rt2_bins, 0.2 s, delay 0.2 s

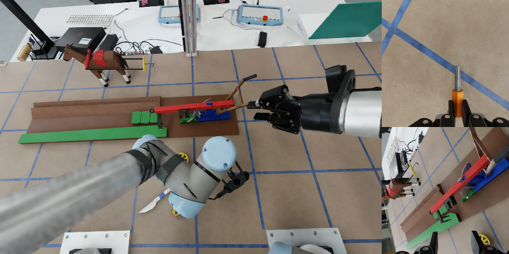R 428 -171 321, 44 62 -65, -35 -55 -76, 43. L 341 -104 42, 9 -13 -99, -54 83 -16, 13. Camera 219 -14 696, 41 3 -91, -2 -100 -5

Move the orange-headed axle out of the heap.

0 128 128 128 128 128 128 130 128 128 125 128 128 128 255
